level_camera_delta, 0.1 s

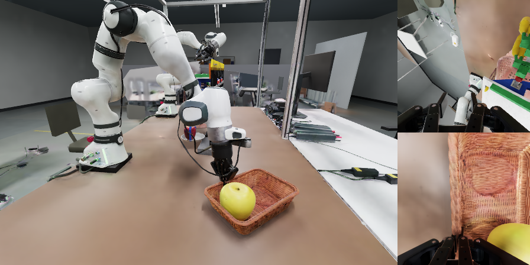R 97 401 582, 11 98 -14, 54 -18 -82, 5. L -8 -77 1620, -64 57 -51, 75 61 -26, 43. Camera 454, 0 32 95, 100 0 0

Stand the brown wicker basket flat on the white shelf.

R495456502500500501495 L500500500500500500501
